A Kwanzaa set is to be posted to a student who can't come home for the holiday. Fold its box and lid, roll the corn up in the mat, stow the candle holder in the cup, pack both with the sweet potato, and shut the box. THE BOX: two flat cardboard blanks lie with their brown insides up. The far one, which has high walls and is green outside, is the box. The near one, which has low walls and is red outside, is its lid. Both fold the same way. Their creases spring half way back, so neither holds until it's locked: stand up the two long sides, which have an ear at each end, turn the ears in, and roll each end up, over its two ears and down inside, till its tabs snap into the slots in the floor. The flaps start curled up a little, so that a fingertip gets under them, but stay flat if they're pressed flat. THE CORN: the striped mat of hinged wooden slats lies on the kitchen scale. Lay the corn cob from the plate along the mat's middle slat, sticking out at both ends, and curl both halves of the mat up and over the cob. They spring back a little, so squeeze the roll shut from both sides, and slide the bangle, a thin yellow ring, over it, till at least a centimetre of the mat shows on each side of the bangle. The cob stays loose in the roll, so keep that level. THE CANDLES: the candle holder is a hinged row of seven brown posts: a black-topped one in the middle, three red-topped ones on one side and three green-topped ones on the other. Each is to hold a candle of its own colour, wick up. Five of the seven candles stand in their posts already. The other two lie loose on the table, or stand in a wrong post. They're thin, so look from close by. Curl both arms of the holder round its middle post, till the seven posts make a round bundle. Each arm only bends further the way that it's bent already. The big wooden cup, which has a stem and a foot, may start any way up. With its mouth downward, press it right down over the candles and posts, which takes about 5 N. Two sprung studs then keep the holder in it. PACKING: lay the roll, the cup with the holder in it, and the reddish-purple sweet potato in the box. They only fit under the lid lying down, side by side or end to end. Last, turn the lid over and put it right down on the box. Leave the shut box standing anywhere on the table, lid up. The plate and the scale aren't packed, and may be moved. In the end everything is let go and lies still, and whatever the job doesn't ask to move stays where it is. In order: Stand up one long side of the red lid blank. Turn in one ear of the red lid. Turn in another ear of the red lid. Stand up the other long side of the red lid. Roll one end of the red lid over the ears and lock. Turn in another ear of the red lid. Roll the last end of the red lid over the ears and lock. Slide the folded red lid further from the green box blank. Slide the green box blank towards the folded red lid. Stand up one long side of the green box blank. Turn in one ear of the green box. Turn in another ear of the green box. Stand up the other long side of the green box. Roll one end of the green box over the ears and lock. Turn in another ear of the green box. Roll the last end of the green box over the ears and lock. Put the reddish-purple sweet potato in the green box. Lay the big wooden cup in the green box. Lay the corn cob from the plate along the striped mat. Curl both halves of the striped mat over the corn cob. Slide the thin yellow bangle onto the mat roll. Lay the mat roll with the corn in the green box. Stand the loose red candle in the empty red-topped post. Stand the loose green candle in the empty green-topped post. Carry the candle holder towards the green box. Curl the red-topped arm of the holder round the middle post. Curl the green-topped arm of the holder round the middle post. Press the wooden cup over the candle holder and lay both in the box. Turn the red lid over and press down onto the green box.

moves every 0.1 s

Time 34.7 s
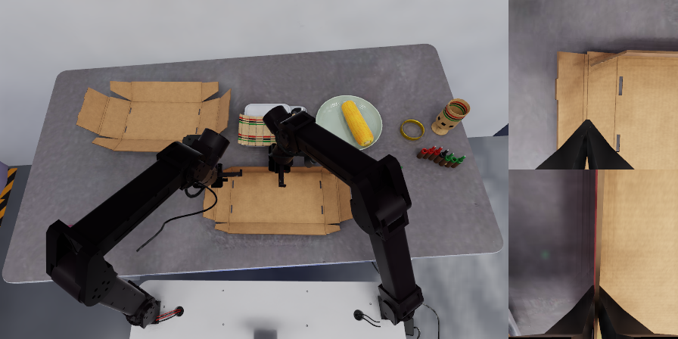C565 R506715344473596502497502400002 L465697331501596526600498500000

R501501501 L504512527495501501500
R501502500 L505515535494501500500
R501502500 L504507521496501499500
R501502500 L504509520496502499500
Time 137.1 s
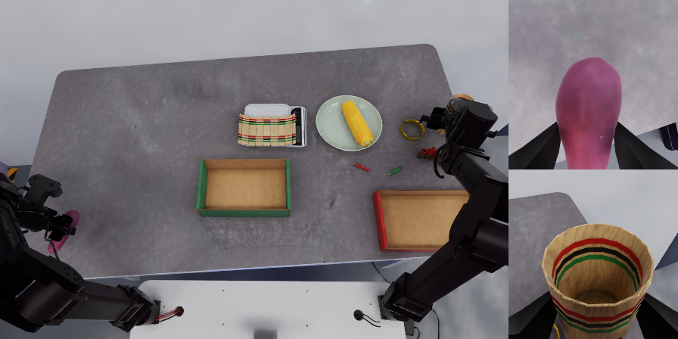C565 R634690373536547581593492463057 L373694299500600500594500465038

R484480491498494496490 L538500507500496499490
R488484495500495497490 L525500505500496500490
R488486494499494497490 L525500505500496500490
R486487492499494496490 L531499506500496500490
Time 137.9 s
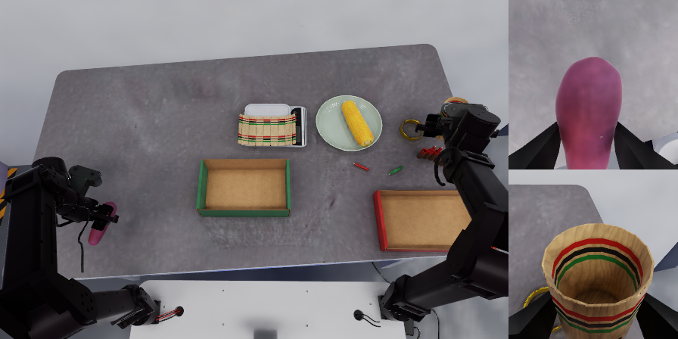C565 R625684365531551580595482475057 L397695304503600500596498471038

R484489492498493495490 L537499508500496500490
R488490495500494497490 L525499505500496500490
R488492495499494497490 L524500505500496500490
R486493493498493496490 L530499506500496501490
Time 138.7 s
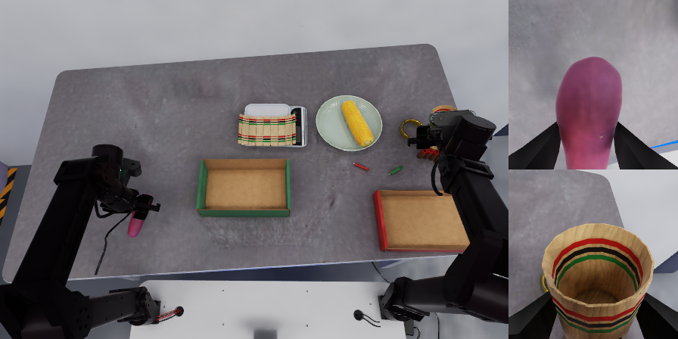C565 R617682358525556579595471490057 L420695308504600498597496477038

R485493492498492495490 L535497511502496500490
R489494495499494496490 L524497510502496501490
R488494494499494496490 L524497510502496500490
R486495493499493496490 L529497511502496501490
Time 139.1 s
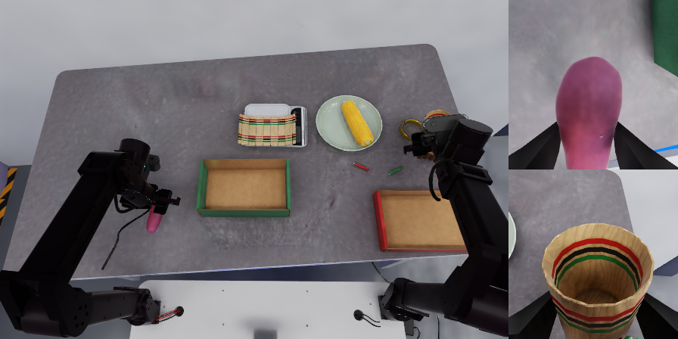C565 R614682355523558578594467497057 L430695311505600498598495480038

R485494491498493495490 L536497512502496500490
R488494495499494496490 L525498510502496500490
R488494495499494496490 L525498510502496500490
R488495493498494496490 L530497511502496501490
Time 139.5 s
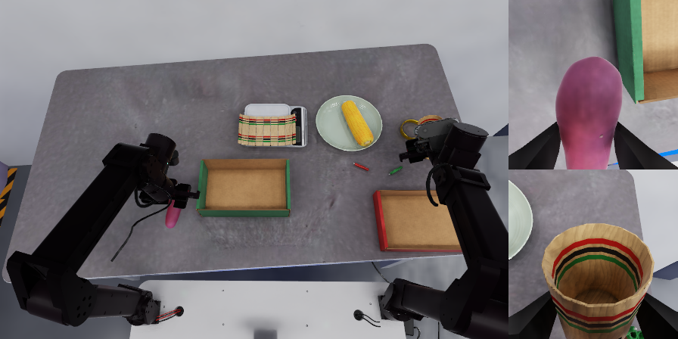C565 R609682351520562576592462507057 L443695314506600497598494483038

R486494491498493495490 L536497512503496501490
R489494494499495496490 L524498510503496501490
R489495494499495496490 L524498510503496500490
R488495493498494496490 L530497512502496500490
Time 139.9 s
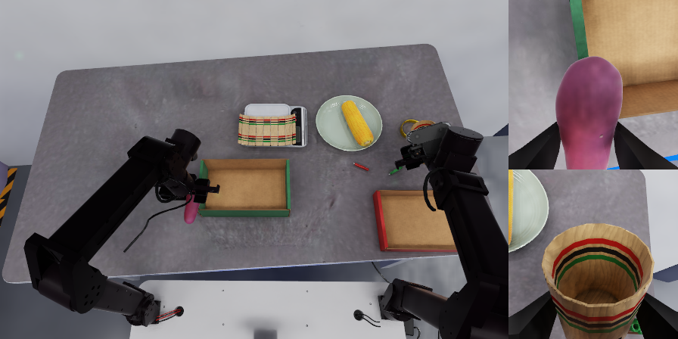C565 R605683348518564574590458515057 L455695317506600498599494486038

R486495491498493495490 L537497513502496500490
R489495494499495496490 L525497510502496501490
R489495494499495496490 L524498508502496501490
R488495492498494496490 L529498510502496501490
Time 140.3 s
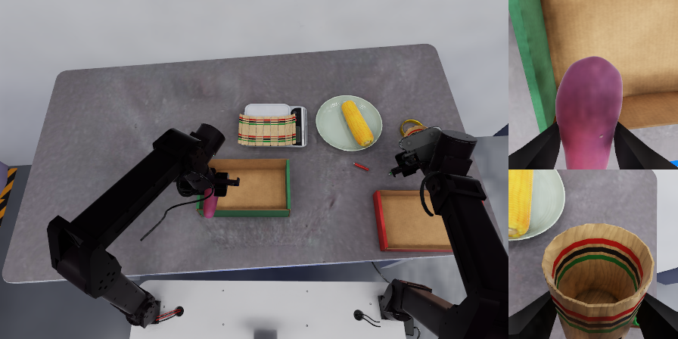C565 R601683344517567572586454523057 L467695320507600498599493490038

R486494491498493496490 L536498511502497500490
R489495494499494497490 L524498509502497501490
R489496494499494496490 L524497508501497501490
R487496493498494496490 L530497510501496501490
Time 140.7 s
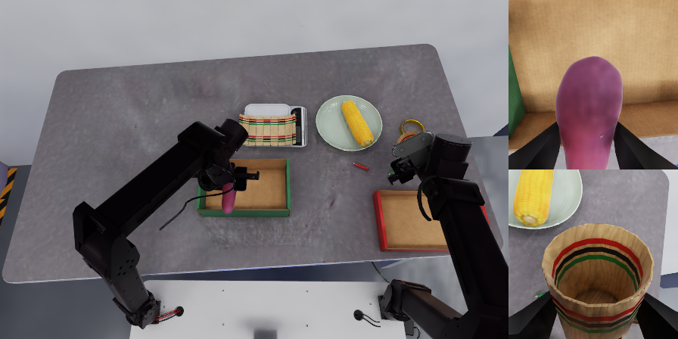C565 R597683340515570570582452531057 L478694323507600498599492493038

R485495491498493495490 L536498511502496500490
R489495494499495497490 L524499507502497501490
R489495494499495497490 L524499508501497501490
R487496492498494496490 L530499510501497501490
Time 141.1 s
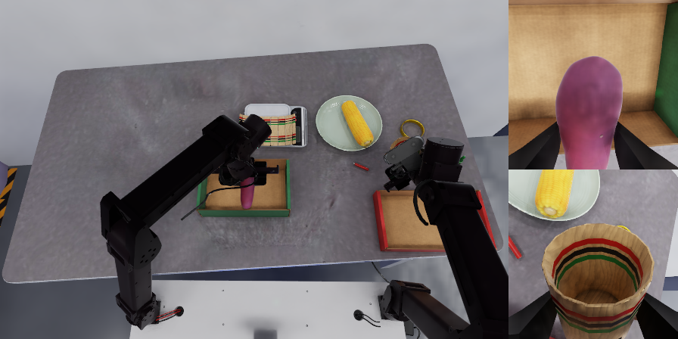C565 R593683337514573567577449539057 L490694326508600498600492496038

R485496491498493495490 L536500511502497500490
R490496494499495497490 L523499506502497501490
R486497492498494496490 L518509506501497501490
R480497489496492494490 L520519509501497501490
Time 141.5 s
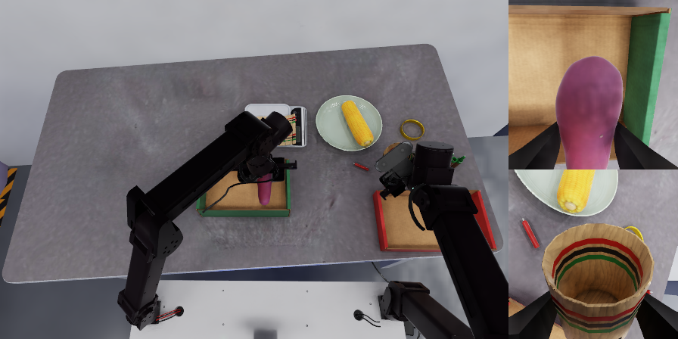C565 R589683334513575565572448546057 L499695328509600499600491498038

R484497491498493496490 L515518508
R487497492498494496490 L508522505
R484496492498493496490 L503527506503499500490
R483497491497493496490 L502532506503500500490
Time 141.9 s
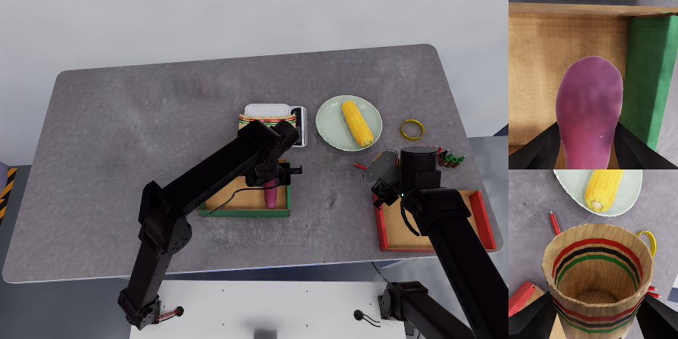C565 R583684329512578561563446556057 L503705328508600497600492500038

R481497489497492495490 L502531507503500500490
R477498488496491494490 L502531507503500500490
R474499486494490494490 L501521506
R474500486494490494490 L500509505
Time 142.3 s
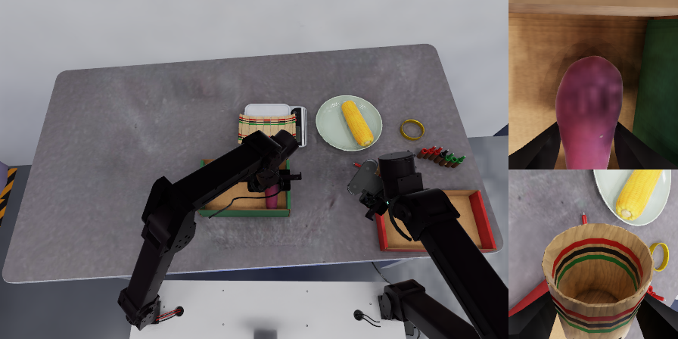C565 R573685323512583555549447569057 L504716328508600498600492500038

R474501485494490493490 L499500505503500500514
R473502485494491494490 L498500505
R473502486494491494490 L497487505503500501506
R472502486494491494490 L496476505
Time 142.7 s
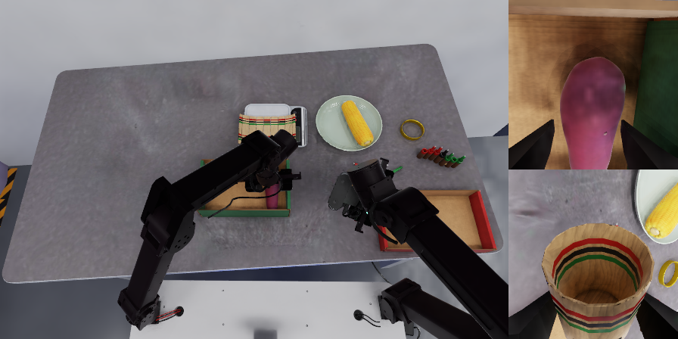C565 R565687318513586549534450579057 L504715329508600498600492500050

R475502488495492495490 L496464505503501501500
R478502490496494496490 L495461505503501501500
R481501492497495496490 L493462504502501502500
R477502490495494496490 L490469508506506502487
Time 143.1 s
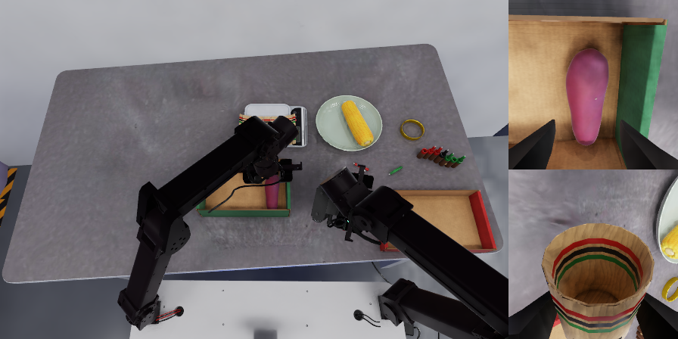C565 R555689313516589543519454587057 L503700330510600500599490498045

R473503487494492495490 L488475513509511501486
R471505486493491494490 L487483520513515501477
R471505485493491494490 L486488523515517501484
R471505486493491494490 L487493525516519500482
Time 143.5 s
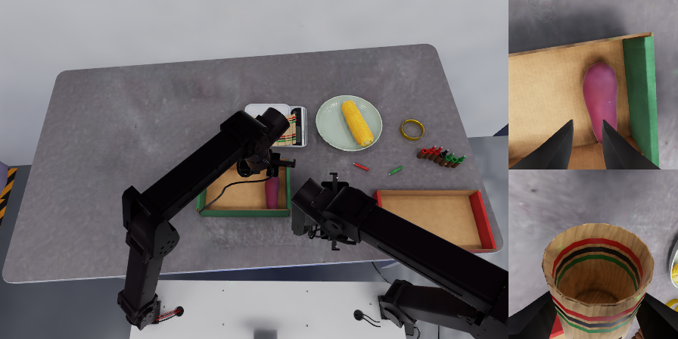C565 R544692308519591537502462593057 L499694335511599510597491480019

R472504485493491494490 L488494526516519500489
R472505485493491493490 L489495527517519500491
R471505484493491493490 L490495527517520500500
R471506484492491493490 L491495527517520499500
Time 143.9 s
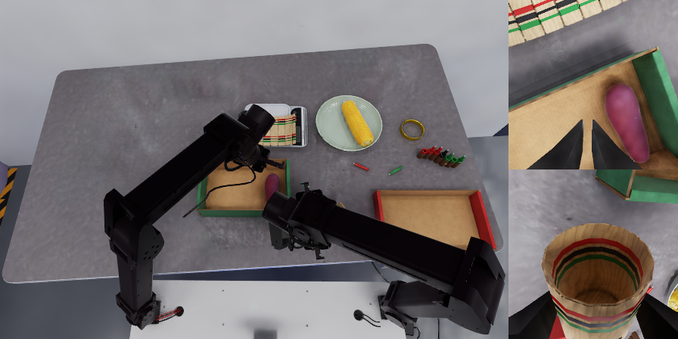C565 R533694302524592532485471595057 L494693342516596522590495456007

R472505484492491494490 L490495527517519499500
R472505483491491494490 L491495527517519499494
R472505482491490493490 L492494526517520499494
R473506482491490492490 L493494526517520499500
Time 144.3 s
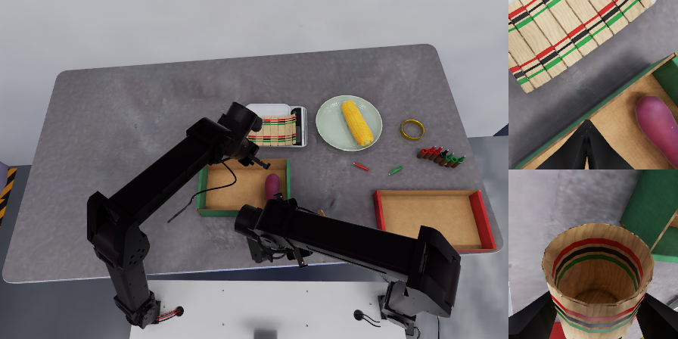C565 R523696298529592527473481594057 L491692349523592533579502439000

R474506483491490492490 L492494525517520498500
R476510485491491493490 L492495525517520498500
R477513487492491493490 L492494525516520498500
R479518490493493494490 L493494525517520499500
